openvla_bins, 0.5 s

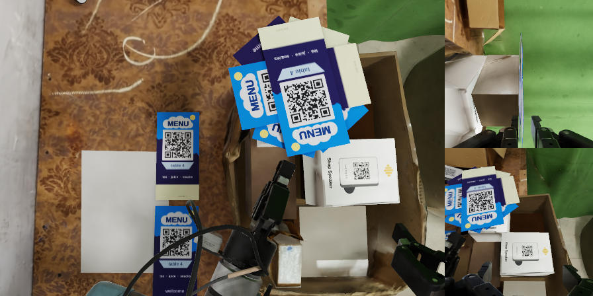R 267 105 432, -4 -40 91, 100 3 6, 88. L 103 35 551, 42 -90 10, 3 -10 -99, 19. Camera 859, 4 -9 -99

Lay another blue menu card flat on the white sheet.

128 128 128 128 128 128 255 132 120 129 128 128 128 36
